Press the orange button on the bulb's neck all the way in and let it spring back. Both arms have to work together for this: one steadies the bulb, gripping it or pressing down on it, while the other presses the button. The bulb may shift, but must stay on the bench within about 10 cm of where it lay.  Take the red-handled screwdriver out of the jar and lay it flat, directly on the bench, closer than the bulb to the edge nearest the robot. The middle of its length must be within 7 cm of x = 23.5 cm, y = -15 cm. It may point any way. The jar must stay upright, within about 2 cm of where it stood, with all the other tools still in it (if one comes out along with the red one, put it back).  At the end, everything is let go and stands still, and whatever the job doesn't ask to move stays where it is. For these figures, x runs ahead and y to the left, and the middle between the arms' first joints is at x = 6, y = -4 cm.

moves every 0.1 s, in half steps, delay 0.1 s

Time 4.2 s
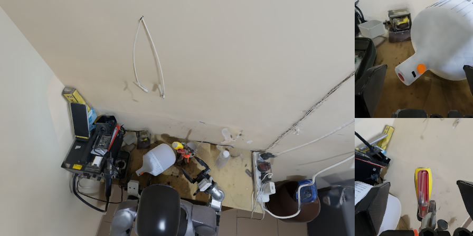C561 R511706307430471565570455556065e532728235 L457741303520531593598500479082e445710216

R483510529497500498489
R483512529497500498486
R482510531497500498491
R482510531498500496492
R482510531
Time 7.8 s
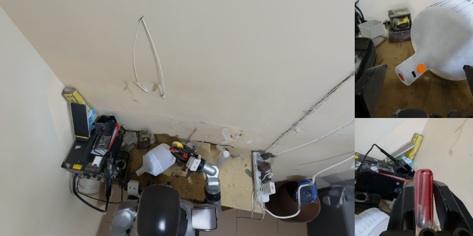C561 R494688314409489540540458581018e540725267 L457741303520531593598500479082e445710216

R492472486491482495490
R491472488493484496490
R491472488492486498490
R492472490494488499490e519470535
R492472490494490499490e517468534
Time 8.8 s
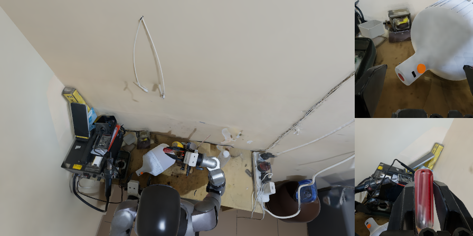C561 R489676309403495525525464590018e543715283 L457741303520531593598500479082e445710216

R494468494472502523490
R499478497480502518490e480494518
R504492500489502507490e501496503
R505498503
R503492502
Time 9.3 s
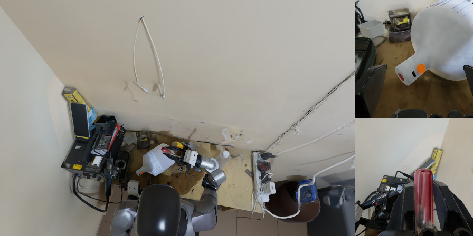C561 R488673307404489526528476593018e539714287 L457741303520531593598500479082e445710216

R504494505
R503494502
R503494502
R502496501
hold
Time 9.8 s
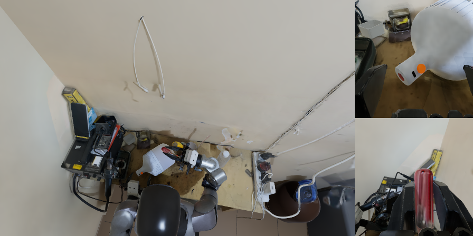C561 R488672308404488527529477593018e539713287 L457741303520531593598500479082e445710216

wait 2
R497502501e500500500
R491510499497498493490e502498501
R479526499494496487490e503496502
R471544499489494479490e506496501
R463560496486490473490e507496500
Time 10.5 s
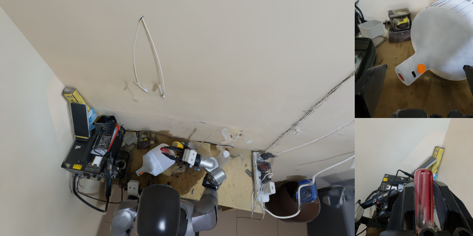C561 R485675307403495525525477594018e540713287 L457741303520531593598500479082e445710216

R459574494486490466490e509494501
R458590491484490460490e509492501
R463602492483492455490e511492502
R468614488480492451490e511490502
R477624484480494448490e511490502
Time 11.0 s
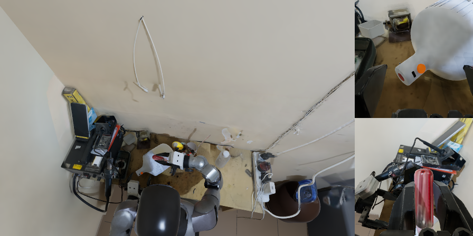C561 R477694304405527514510484598018e542711287 L457741303520531593598500479082e445710216

R487632478481494447490e512492500
R500636472482492445490e512492500
R512636468483492443490e512492500
R527632467485494444490e510492499
R539626465483494446490e511494497
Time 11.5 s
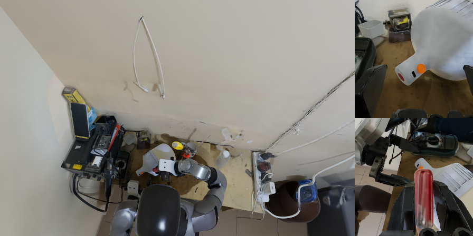C561 R478723298424565502500497600018e545709287 L457741303520531593598500479082e445710216

R550618463486494450490e512494496
R556604466489494452490e511494497
R555590467491494457490e508494498
R552574471492494463490e505496499
R549560476495496469490e507498497
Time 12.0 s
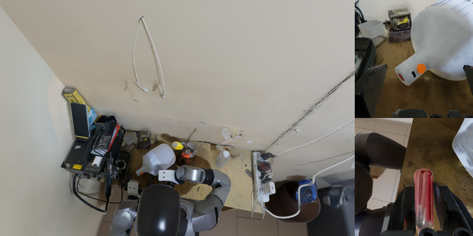C561 R489745289452587490495509599018e547708286 L457741303520531593598500479082e445710216

R538542483497498477490e504498498
R524524491499498486490e503498499
R511510497500500493490e500500500
hold
hold
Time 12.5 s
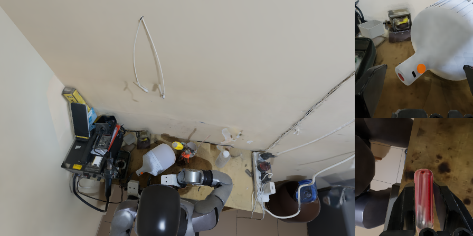C561 R495751287462592487495512599018e548707286 L457741303520531593598500479082e445710216

hold
R497498501
R497498501
R497496501
hold
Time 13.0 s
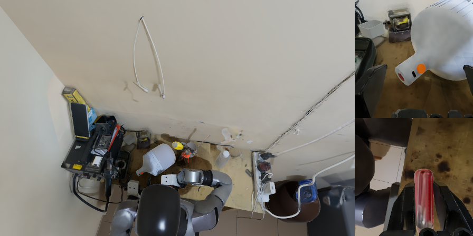C561 R495750287462592488495511599018e548707286 L457741303520531593598500479082e445710216

hold
hold
hold
R498504503503500499490
R499508506504500498490
R497518510508500495490
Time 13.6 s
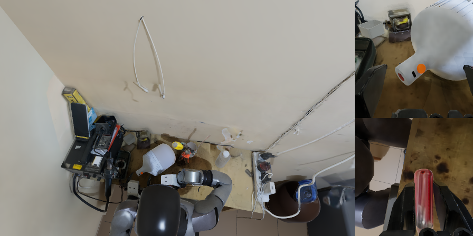C561 R494751287462592489495510599018e547708286 L457741303520531593598500479082e445710216

R497524517511500493490
R496526519511500493490e488496512
R499526518511502493490e490494513
R499524509506502494490
R501524498
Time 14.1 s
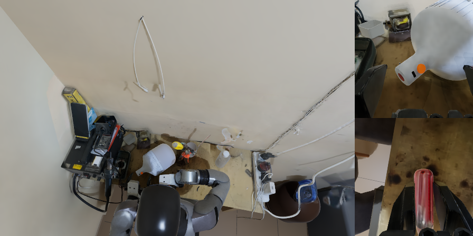C561 R493756290466594496496503600018e546708287 L457741303520531593598500479082e445710216

R500520500
R500518500
R502512504501500498515
R501506503501500498515e502488508
R503502502501500498515e502486508
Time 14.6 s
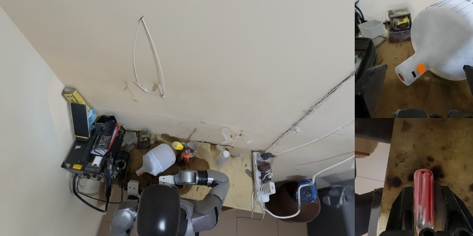C561 R493758291467594497496502600031e545708288 L457741303520531593598500479082e445710216

R502498497498500499505
R503494495
R501488498
R500478500499498502506
R500470500499498502506
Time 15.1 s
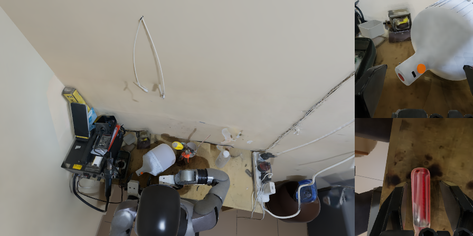C561 R493756290467594497496502600038e545705289 L457741303520531593598500479082e445710216

R498466499499498502506 L501496498500500500488
R498466499e500468519 L503492495500498500488
R498466503502496501500e501458522 L504488493497498501482
R498468499498494503500 L505488491497498501487e497488493
R499472495496494502505 L506492494497498501481
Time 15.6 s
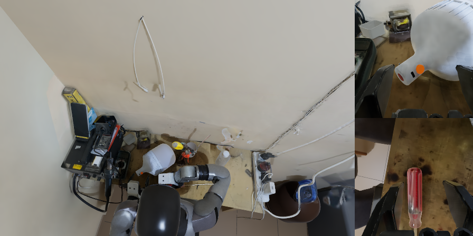C561 R493749292466594498493500600042e545700292 L457739302519532593598499480060e445709215

R497470498498494503505 L506498494497498501487
R495468501498494503505 L505500496497498501482
R496468502498494503500e504456512 L505502496497498501488
R495466504501494503500e504450512 L504502498498498499482
R496470500498494503500 L504504498498498499487
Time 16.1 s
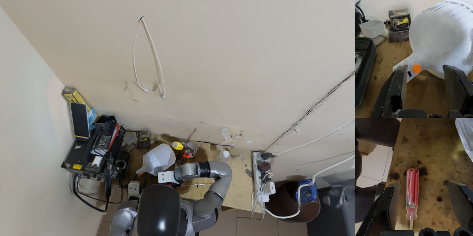C561 R492742293464593496488499599049e546694294 L458739301518533593598499481031e445708215

R498482496496496502500 L502504497500498500493
R500484500496498502500 L502504497499498502487
R499480502499496502500 L502506497497498501488
R497478505 L502506497497500501493
R496478507501498503506 L502504497497500501487
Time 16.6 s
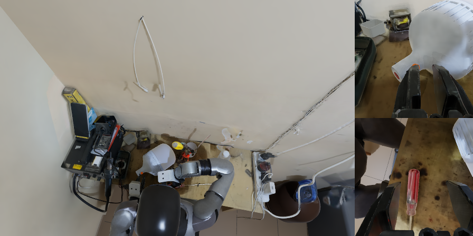C561 R492738292463593494484500599050e547688295 L459740301517533593598499482008e446708215

R497480505501498503506e504474500 L502504497497500501488
R497480505e504472500 L502504497
R497482501499498502500
R500486500 L503500499
R501486503499498502500
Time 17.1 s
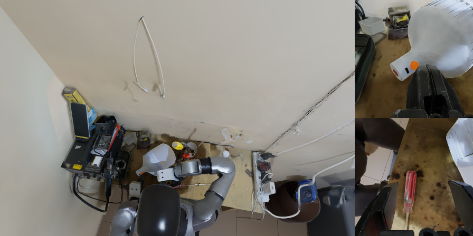C561 R491735293462592493482500598055e547684296 L459740301517534592598499482000e446708215

R498486503 L501500498
R496486507 L500500500
R497486510
R498488508501500503500 L502500501
R499490506
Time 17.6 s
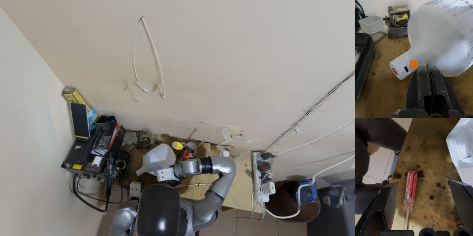C561 R491733292461592492480501598055e547683295 L459740301517534592598499482000e446708214

R498490508501500503505 L502500501500498500500
R497488512503500502505
R497486512
R497486512
R498486511
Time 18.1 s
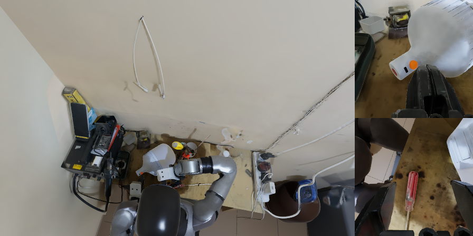C561 R491731293461592492479500598059e547681295 L459740301516534593599499483000e446708214

R499488509502500501500
R500488507 L501500498e490498501
R498488508 Le490498501
R498490511
R498492511
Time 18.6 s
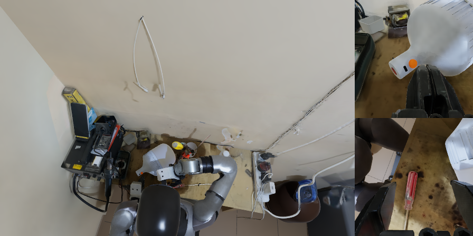C561 R491730293461592491477500597059e547680295 L459740301516535592599500483000e445708215

R499496509
R499496509
R498496511
R498496511
R499496509
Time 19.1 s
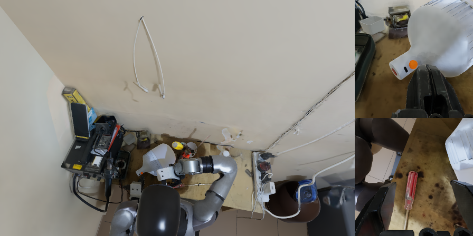C561 R491730293461592491478500598059e547680295 L459740301516534593599500483000e445708215

R499496506
hold
hold
hold
hold
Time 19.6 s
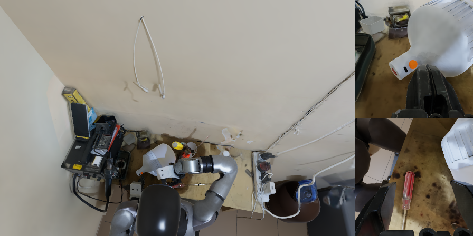C561 R491729294460591492479499598059e546680296 L459740300516534593599500483000e445708215

R496498502501500503500e500502500
R482494510499498506500e493502503
R466488522498496511500e485502510
R452482534499494513500e475502515
R446480544499490513500e466502517
R442478554503488511500e459500518
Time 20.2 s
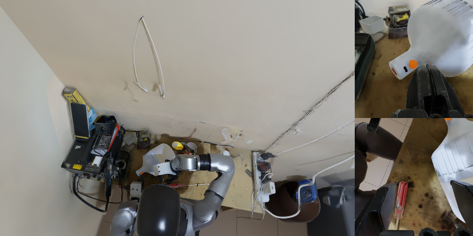C561 R483726298454588489474499597059e543680297 L459740300516534593599500483000e445708215

R444478558505484508500e454500519
R452482557505482503500e452500518
R464486556507480497500e451500515
R475492553509478489500e452500511
R488498547510478483500e453498509
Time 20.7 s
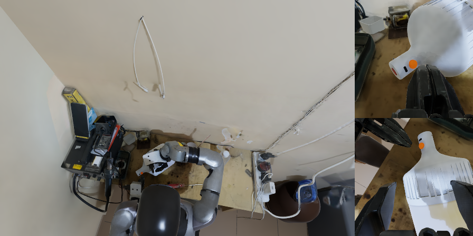C561 R472723310456588484458496591059e532680301 L459740300516534593599500483000e445708215

R499502541512482479500e459498506
R507504535511486478500e466498503
R510504527507488481500e473498502
R508502519505492487500e483498501
R505500510504496493500e493498500
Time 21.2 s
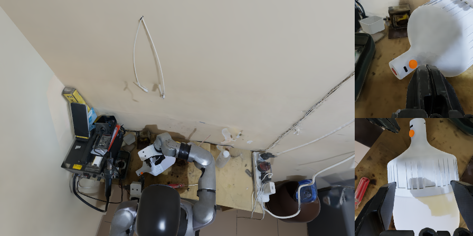C561 R472723316469594484449497586059e525680302 L459740300516534593599500483000e445708215

R502498504
hold
hold
hold
hold
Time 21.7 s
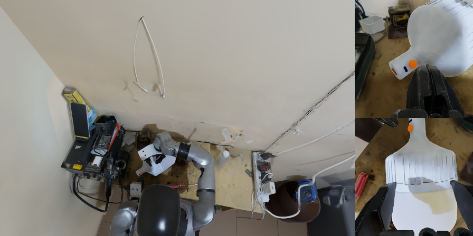C561 R473723316470594485448497585059e524680302 L459740300516534593599500483000e445708215

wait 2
R500506500 L499500502
R500510500500502500500 L498502503
R499516502 L497502505
R499522502500504500500 L495504504
R501520503 L493506503
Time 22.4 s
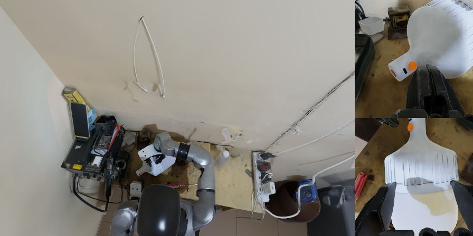C561 R472725316470594485448497586059e524681302 L459740301516534593599499483000e445709215

R501518503500504500500 L495506504
R501518503 L495506504
R501518503 L495504504
R502516504 L495506504
R501514503 L495506504
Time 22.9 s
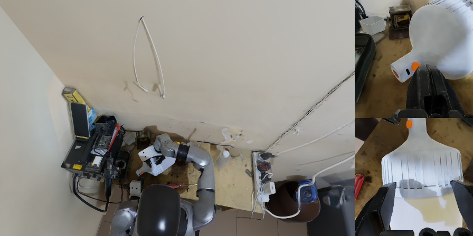C561 R472729316470594485450497586059e524683302 L459741302516534593599499483000e445710216

R501514503 L495506504
R501510503 L495504501
R502508501 L496504502
R502512501 L496504502
R503514502 L495504504
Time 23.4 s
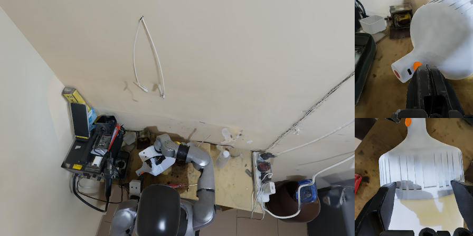C561 R472730317470594485449497586059e524684302 L458742303516534593599499483000e444711217

R503516502 L495504504
R503516502 L496502502
R503516502 L496504502
R503514502 L493504503
R503514502 L495504504
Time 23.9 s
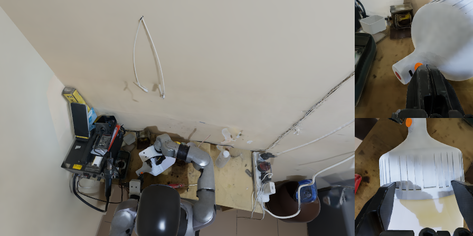C561 R472730317470594485448497586060e524684302 L458742304516534593599499483000e444712217

R503514502 L495504504
R503516502 L494506506
R503516502 L492506505
R503514502 L493506503
R503514502 L493506503
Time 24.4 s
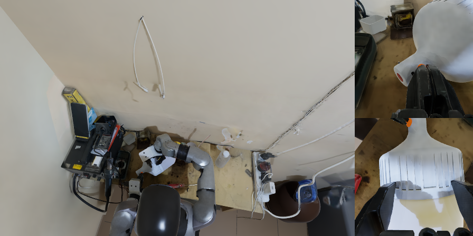C561 R472730317470594485448497586060e524684302 L457743305516534593599499483000e444713218

R503514502 L493504503
R503516502 L493504503
R503516502 L495502501
R505514503 L495502501
R505514503 L497502501
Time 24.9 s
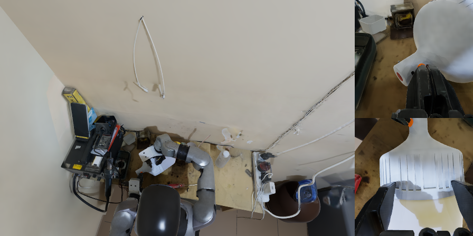C561 R472730317469594485448497586060e524684302 L457743305517534593598499483000e444713218

R505514503 L497502501
R505514503 L496502500
R505514503
R505514503
R505514503
R505514503
